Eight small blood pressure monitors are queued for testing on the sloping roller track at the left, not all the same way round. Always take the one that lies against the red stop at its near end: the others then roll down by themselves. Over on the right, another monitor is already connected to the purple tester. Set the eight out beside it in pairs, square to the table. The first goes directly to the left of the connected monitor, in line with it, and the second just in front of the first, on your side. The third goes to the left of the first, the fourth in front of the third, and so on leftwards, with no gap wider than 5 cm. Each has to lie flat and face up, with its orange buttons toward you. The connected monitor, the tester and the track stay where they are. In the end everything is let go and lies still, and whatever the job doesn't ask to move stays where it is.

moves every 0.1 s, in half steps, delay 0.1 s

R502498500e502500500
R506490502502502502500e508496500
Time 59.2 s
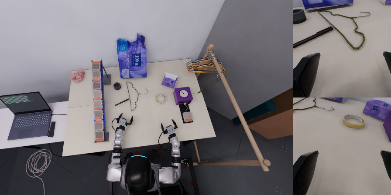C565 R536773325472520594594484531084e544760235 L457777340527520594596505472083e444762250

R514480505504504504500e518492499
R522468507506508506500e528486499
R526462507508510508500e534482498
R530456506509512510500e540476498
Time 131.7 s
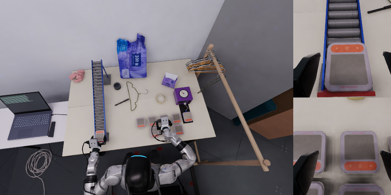C565 R528771326491565576599500512083e562735258 L409763296493540591600500507083e418736209

L486498495
L486498495
L490498497
L494498498
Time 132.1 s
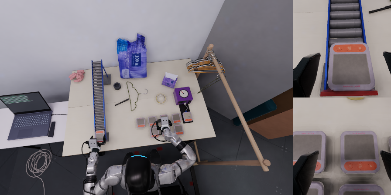C565 R528771326491565576599500512083e562735258 L408763296492540591600501508083e418736208

hold
hold
hold
hold
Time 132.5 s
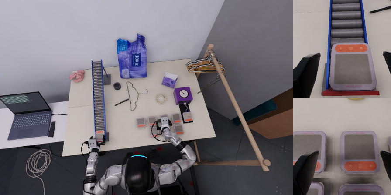C565 R528771326491565576599500512083e562735258 L407763296492540591600501508083e418736209

L502516504
L504530508
L505544512
L501548512
L500540508
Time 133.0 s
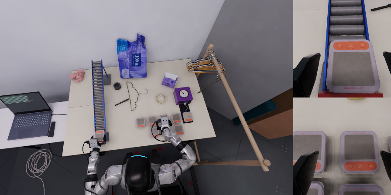C565 R528771326491565576599500512083e562735258 L407768298492540591600500509083e419739210

L502530504
L504518504
L504514504
L504508502500500502475
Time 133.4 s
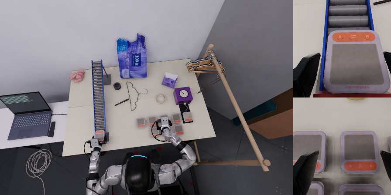C565 R528771326491565576599500512083e562735258 L407772298491541591600501509083e419741212

L504504502500500502475
L502502502500500502486
L502502502500500502489
L502502502500500502488
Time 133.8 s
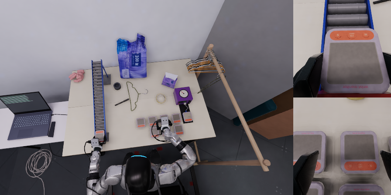C565 R528771326491565576599500512083e562735258 L407773298491541591600501509070e420741212

L502502502500500500488
hold
hold
hold
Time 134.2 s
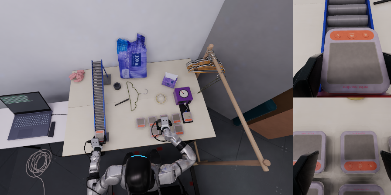C565 R528771326491565576599500512083e562735258 L407773298491540591600501509070e420741212

hold
L502484498
L502466498
L508438496
L512418497
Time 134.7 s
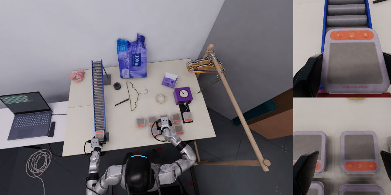C565 R528771326491565576599500512083e562735258 L407771297491543590600502509070e419740211

L544430504504508500490
L575450512504516500490
L591474513504544500490
L593488511502566498490
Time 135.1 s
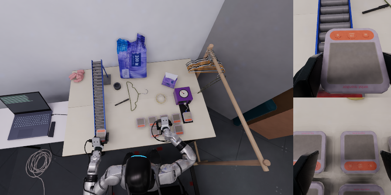C565 R528771326491565576599500512083e562735258 L418761298501542591600501499070e416735211

L583498510504580500490
L572506506502582500490
L568512504498582502490
L566516500492582506490
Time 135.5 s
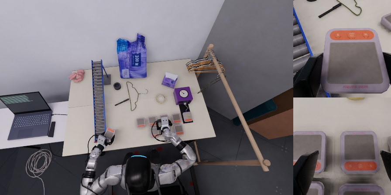C565 R528771326491565576599500512083e562735258 L431762299540542581590500456070e412733216

L564522497489580511490
L562528495487580515490
L560532493487578519490
L556536491485578521490
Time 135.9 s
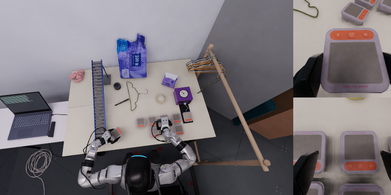C565 R528771326491565576599500512083e562735258 L445765301573551545551502414070e408732234

L557546489487578525490
L555554487489576527490
L545564488491552521490
L534568490493528514490
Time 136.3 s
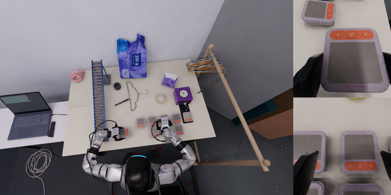C565 R528771326491565576599500512083e562735258 L456773300578563508509501400070e411736249

L516556493496510508490
L504536502
L498518508
L501510510
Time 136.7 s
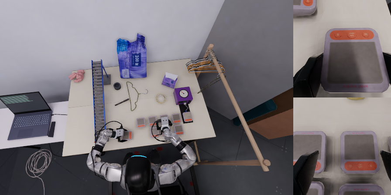C565 R528771326491565576599500512083e562735258 L458782298575566502505497400070e413739252

L501504510506500498490
L501500510506500498490
L500496508506500498514
L500496506504500498514
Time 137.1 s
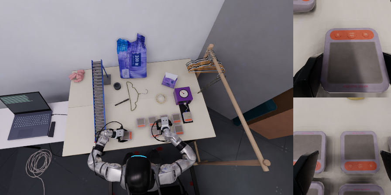C565 R528771326491565576599500512083e562735258 L458784298575566502504498400072e414740252

L502494504504500498510
L502492506
L502492506
L500492508
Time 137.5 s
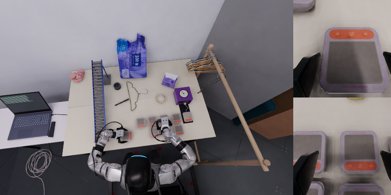C565 R528771326491565576599500512083e562735258 L458784298575566502504498400083e414741252

L500490508
L500492506
L500494506
L500494504
